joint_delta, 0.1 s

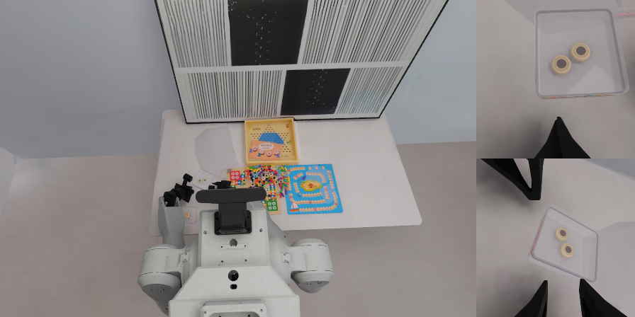R joints 6 -12 34 106 39 -17 39, 448 111 71, 49 68 -55, 85 -24 46, 28. L joints -17 3 11 -113 -35 41 58, 453 240 43, 54 -35 -77, -53 -85 1, 0. Camera -81 -17 1420, 46 -1 -89, -4 -100 -2

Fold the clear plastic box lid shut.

R500500500500500500500499 L504493502495507492498500
